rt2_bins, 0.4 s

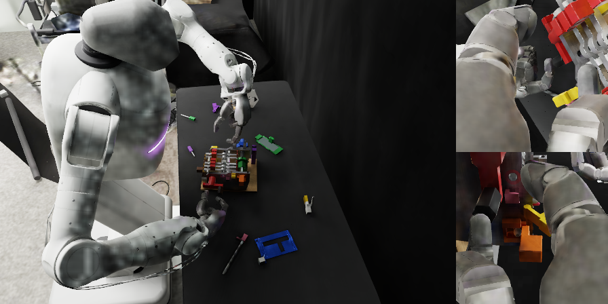R 282 -132 93, -4 98 -18, -71 10 70, 37, tips -49 -72 199, -46 -118 199, -24 -78 97, -5 -82 91, 16 -87 80. L 345 74 191, -66 -20 -72, 73 -42 -55, 47, tips -50 67 199, -48 123 199, -25 77 99, -5 79 94, 14 83 85. Camera 259 -829 1058, 8 68 -73, 99 -12 0

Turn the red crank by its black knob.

0 128 130 128 128 129 125 144 128 128 128 128 128 128 128 128 128 128 128 128 128 128 128 128 128 128 128 128 128 121 128 128 128 128 128 128 128 128 128 128 128 128 128 128 128
